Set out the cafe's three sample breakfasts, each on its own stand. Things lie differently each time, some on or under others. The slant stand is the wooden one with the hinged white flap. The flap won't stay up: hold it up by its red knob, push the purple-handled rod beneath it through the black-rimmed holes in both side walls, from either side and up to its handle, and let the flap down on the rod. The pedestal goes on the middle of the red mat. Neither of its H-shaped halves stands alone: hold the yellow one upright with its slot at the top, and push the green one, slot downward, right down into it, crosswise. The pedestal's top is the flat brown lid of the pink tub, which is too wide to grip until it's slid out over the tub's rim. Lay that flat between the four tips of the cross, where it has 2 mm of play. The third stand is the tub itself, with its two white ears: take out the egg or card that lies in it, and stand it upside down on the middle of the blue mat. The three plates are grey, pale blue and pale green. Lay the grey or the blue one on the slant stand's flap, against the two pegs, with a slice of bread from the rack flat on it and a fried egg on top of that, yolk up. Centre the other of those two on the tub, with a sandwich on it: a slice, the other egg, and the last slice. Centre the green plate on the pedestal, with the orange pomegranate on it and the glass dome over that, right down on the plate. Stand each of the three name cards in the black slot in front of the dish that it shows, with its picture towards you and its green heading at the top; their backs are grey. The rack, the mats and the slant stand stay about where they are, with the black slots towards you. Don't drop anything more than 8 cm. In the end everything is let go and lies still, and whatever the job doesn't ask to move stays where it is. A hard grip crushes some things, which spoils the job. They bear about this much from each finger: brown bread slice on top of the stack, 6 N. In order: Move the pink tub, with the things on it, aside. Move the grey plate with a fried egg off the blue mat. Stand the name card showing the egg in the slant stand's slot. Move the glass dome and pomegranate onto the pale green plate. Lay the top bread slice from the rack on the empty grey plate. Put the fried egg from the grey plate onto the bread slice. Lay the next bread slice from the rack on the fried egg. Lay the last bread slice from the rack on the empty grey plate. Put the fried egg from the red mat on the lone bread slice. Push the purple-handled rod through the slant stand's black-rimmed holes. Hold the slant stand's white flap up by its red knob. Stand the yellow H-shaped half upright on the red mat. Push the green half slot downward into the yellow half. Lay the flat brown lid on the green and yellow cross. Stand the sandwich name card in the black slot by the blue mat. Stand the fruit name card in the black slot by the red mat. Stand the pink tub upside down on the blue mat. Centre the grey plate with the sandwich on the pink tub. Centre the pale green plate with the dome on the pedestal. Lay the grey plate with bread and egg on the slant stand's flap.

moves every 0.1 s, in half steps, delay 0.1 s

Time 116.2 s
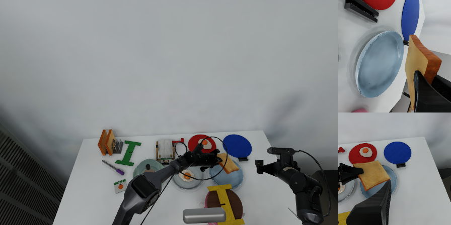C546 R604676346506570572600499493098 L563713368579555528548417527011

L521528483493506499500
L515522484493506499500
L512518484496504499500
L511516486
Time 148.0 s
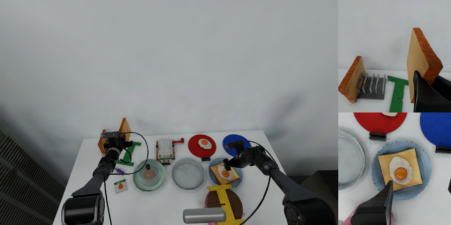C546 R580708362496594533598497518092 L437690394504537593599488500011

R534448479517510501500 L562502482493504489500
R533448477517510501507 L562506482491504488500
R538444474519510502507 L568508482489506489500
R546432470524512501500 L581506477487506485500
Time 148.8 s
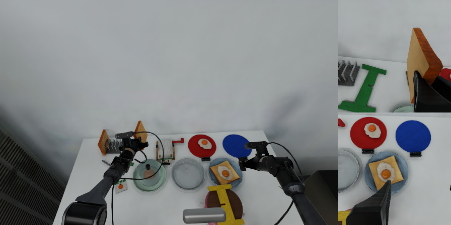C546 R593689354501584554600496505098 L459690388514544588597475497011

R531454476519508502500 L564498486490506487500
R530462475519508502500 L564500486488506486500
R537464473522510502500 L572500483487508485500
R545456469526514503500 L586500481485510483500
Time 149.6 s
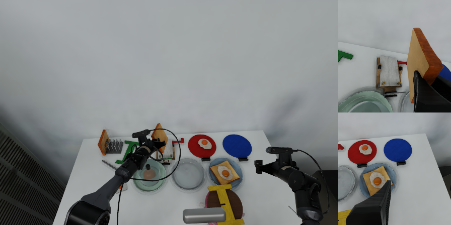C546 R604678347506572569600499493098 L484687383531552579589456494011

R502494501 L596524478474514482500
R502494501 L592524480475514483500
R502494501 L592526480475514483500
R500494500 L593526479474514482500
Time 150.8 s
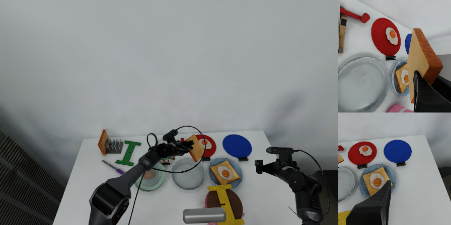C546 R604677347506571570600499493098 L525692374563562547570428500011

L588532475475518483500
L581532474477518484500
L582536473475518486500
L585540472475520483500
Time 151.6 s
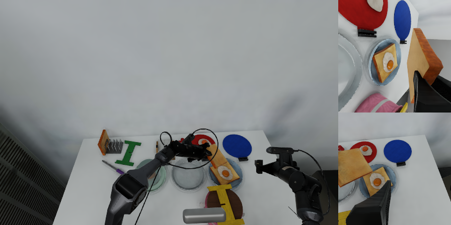C546 R604677347506571570600499493098 L549700369580556521556418510011

L554536476483514489500
L543536478486512492500
L538534481488512493500
L536534483489512494500
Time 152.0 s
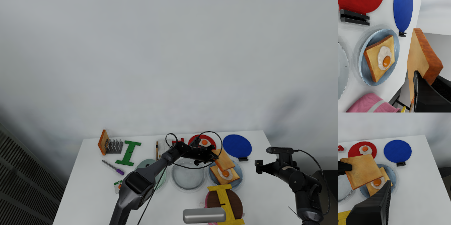C546 R604677347506571570600499493098 L557706367584553512551415515011

L533536480489510494500
L529532479491508495500
L525526481494508495500
L524524483494508495500
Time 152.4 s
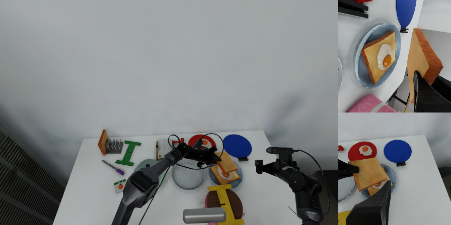C546 R604677347506571570600499493098 L561710366586551507549415518011

L522522484495508496500
L522524484492508497500
L521522483494508498500
L517518485494506498500
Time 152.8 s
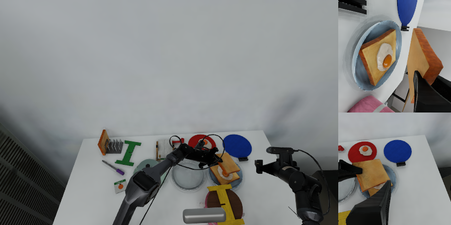C546 R604677347506571570600498493098 L563712366587550505548414519011

L512514484496504499500
L511512486496504499500
L508512486
L508512486
L508512486
L507510488
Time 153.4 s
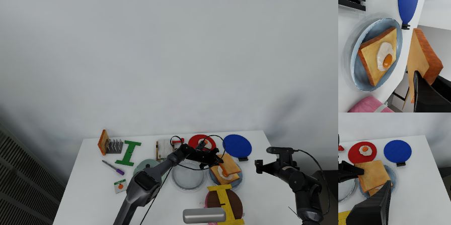C546 R604677347506571570600498493098 L564713365587549503548414519011

L503508492
L502504497
hold
hold
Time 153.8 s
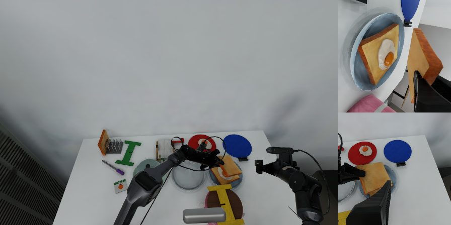C546 R604677347506571570600498493098 L565714364587549501548415520011

hold
hold
L496514505501500496500
L492528507502498491500
L489540507502498491500
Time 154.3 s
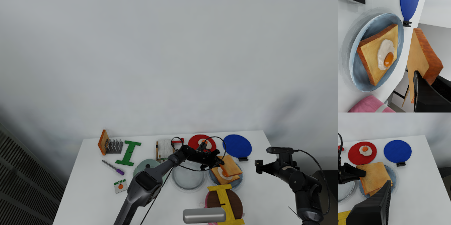C546 R604677347506571570600498493098 L565714364588548501547414519011

L487548507501496493500
L487540510
L489532511
L491520511499496502507
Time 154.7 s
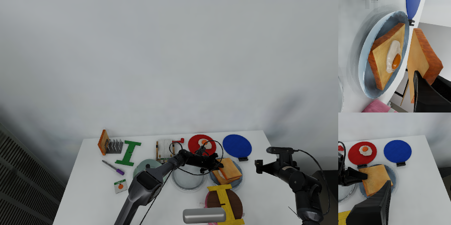C546 R604677347506571570600498493098 L565720363590544501543411518011

L493512509499496502507
L493510509499496502505
L493508509
L491508508
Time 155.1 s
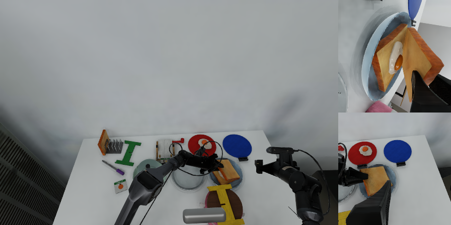C546 R604677347506571570600498493098 L565721363590543501543411518018

L491506508
L495512503500504513520
L500514497503514525520
L501514496504516536530
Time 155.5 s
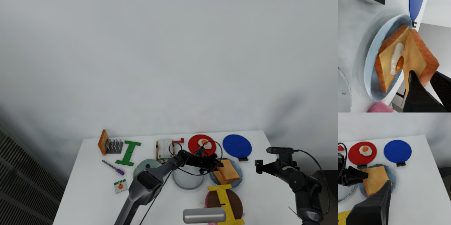C546 R604677347506571570600498493098 L565722364589546501545412517032

L501512493506516541521
L501514488508510542518
L504516482508508542509
L504516482511504541500
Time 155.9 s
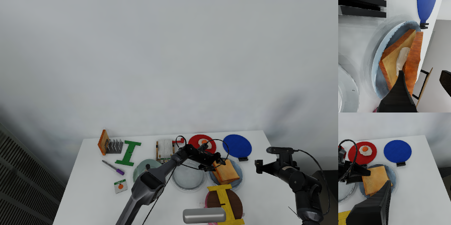C546 R604677347506571570600498493098 L564723365577563498563423510063

L502516484512500543500
L491514485511496534500
L481512485510494526500
L471506488506496515500
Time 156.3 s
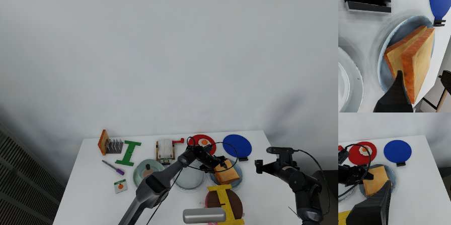C546 R604677347506571570600498493098 L563727362562578500578438505065

L468494493505496507500
L487486497507498501500
L506484502508500499500
L519482508507500498500
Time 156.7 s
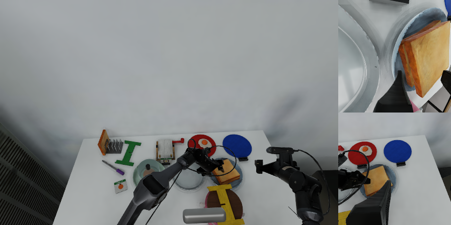C546 R604677347506571570600498493098 L559728360558582501581442506065

L523482506
L525490504
L522498497
L522502497
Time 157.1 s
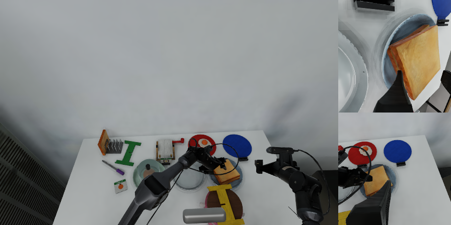C546 R604677347506571570600498493098 L563726361560580504580440504065

L522500497
L515500497
L509500495
L485492493
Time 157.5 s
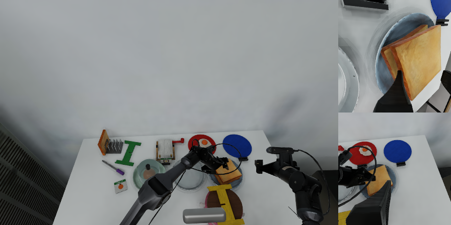C546 R604677347506571570600498493098 L566726362559580504580441504065

L469484491
L465480493
L470468502
L474464510505496497500
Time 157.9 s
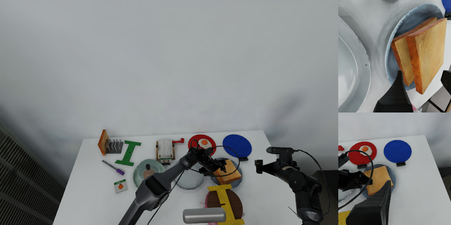C546 R604677347506571570600498493098 L561727358557582501582443504065

L477468510504496495500
L482472506
L485476506
L486476505
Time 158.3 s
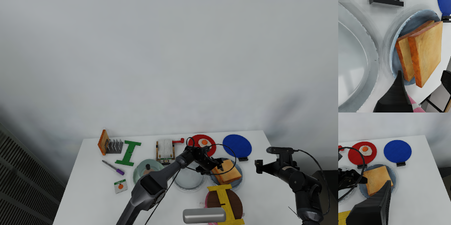C546 R604677347506571570600498493098 L557724359558582502582442505065

L485476506
L485476506
L491478508
L495480506
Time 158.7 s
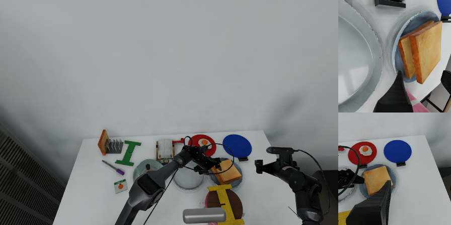C546 R604677347506571570600498493098 L555723359558582501581442505065

L499484504
L502484504
L501484506
L501484506
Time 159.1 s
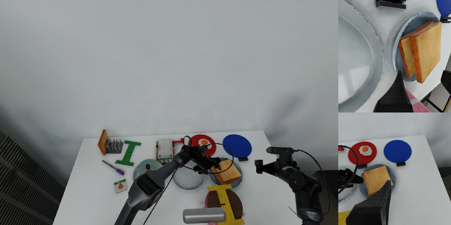C546 R604677347506571570600498493098 L555722359558581502581442505065

L502486504
L500492503
hold
hold
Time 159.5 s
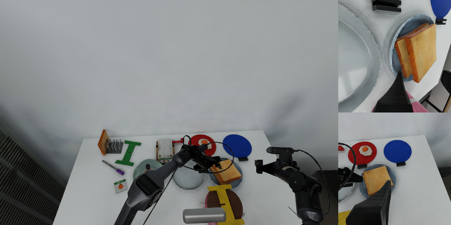C546 R604677347506571570600498493098 L555720360559581503581441505065

hold
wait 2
L488476503503500502495
L476454504503500505495
L447454509505498507493
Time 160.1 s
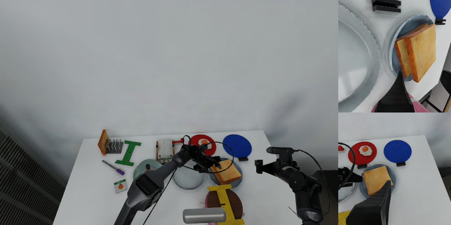C546 R604677347506571570600498493098 L554719360559581504581441504062

L425464512507498511495
L411478517507500513500
L437494512506502512500
L436500511506502512500
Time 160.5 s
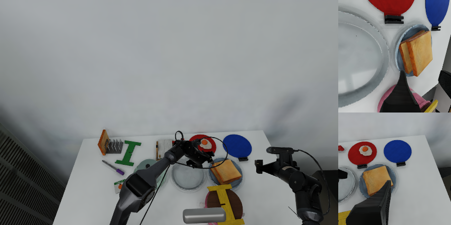C546 R604677347506571570600498493098 L544712363556582509582443504057

L427500509506500512500
L414498509507502513500
L437496512507502511500
L435496515508500509491
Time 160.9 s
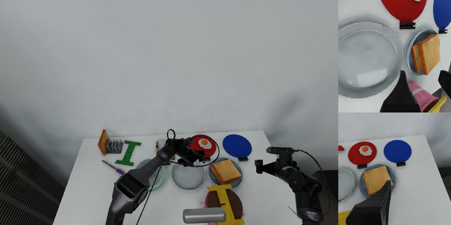C546 R604677347506571570600498493098 L533711365552585511585448503057

L428496515509500512491
L416496513510500513500
L439498513508500509500
L436498516508500509500
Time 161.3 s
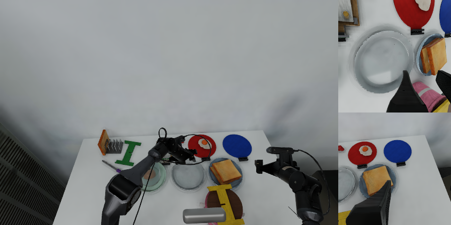C546 R604677347506571570600498493098 L521709366548587515588452501048

L428498517510500510500
L415498518510500513500
L438498515507500511500
L436498516507500511492
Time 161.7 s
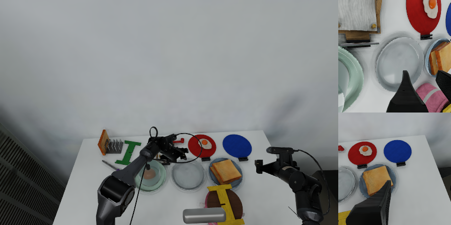C546 R604677347506571570600498493098 L510708369544588519589455500048

L428498517509500512492
L416498516510500513500
L437500512507500511500
L436500514507500511500
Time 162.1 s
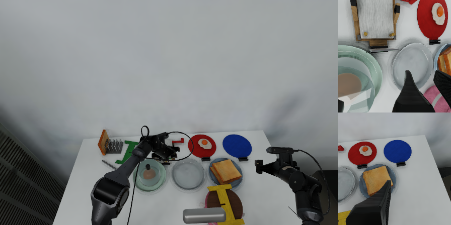C546 R604677347506571570600498493098 L499707372540589523591460500041

L428500515509500512500
L416498516510502513500
L435500515508500509500
L436500516507500511495
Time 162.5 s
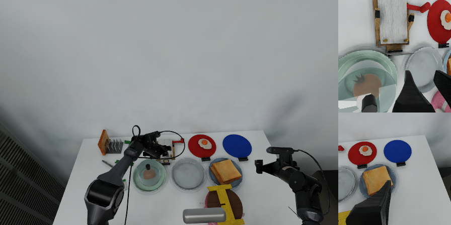C546 R604677347506571570600498493098 L488707374535590527593464499041

L429500516507500511495
L418500517509500512500
L437500512507500511500
L436500514507500511500
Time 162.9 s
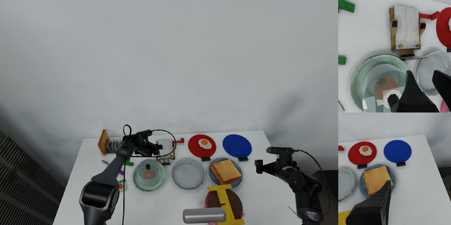C546 R604677347506571570600498493098 L477706376531590531595468498036

L428500515509500512500
L416498516510502513500
L436500514507500511500
L436500514507500511500
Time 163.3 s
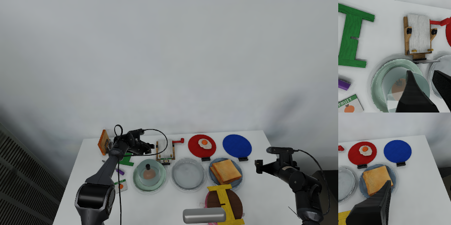C546 R604677347506571570600498493098 L465706379527590535596472498036

L429500516507500511500
L418500517507500513500
L436500514505500509500
L438500515507500511493
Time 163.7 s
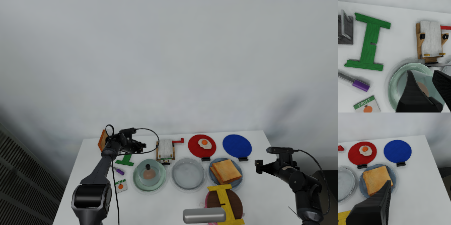C546 R604677347506571570600498493098 L454705381523590538597477497036

L430498519507500511493
L417498522509500512500
L438500518505500509500
L438502520507500508500
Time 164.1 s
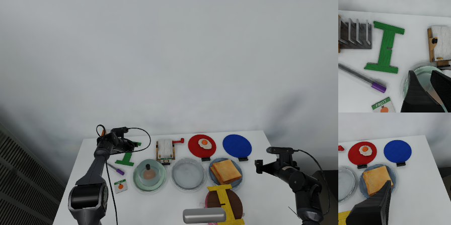C546 R604677347506571570600498493098 L443704383518589542598482497030

L432506523507498508500
L419506526507500511500
L438506520507498508500
L438506520507500508500
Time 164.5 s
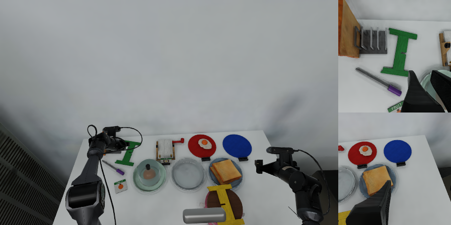C546 R604677347506571570600498493098 L432704386513588546599487497030

L433506524507498508500
L422508528507498511500
L440508522505498507500
L440508522505500507500
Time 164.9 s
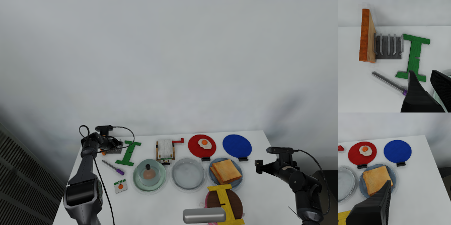C546 R604677347506571570600498493098 L421704388509586550600492498030

L433508524507500508500
L423508527508498509500
L437508522505498507500
L448510521503498505500
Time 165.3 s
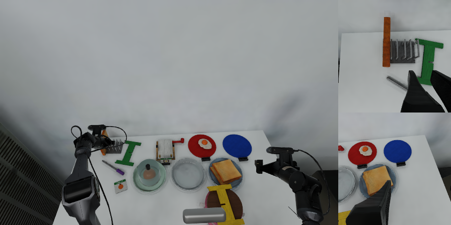C546 R604677347506571570600498493098 L410704391505585553600496498030

L458510521503500505500
L461510520
L464510517503500502500
L471510515
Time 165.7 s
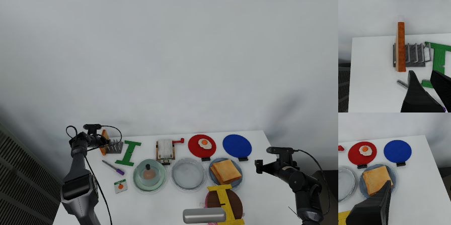C546 R604677347506571570600498493098 L403705394502583555600499498030

L476510512502498501500
L480510512
L480510512502500501500
L479510511503500502500
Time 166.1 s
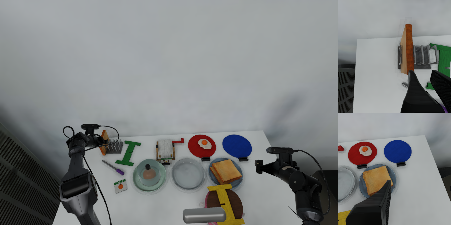C546 R604677347506571570600498493098 L400705395501583556600500498030

L479510511
L484508510
L491508508
L497508508
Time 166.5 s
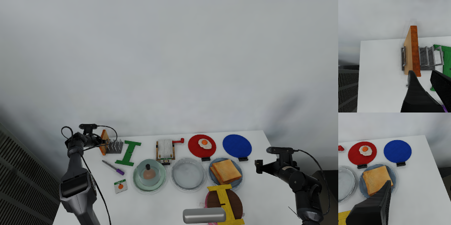C546 R604677347506571570600498493098 L397706396500582557600501498030

L498508506
L498508506
L498508506
L499506504
L499504502
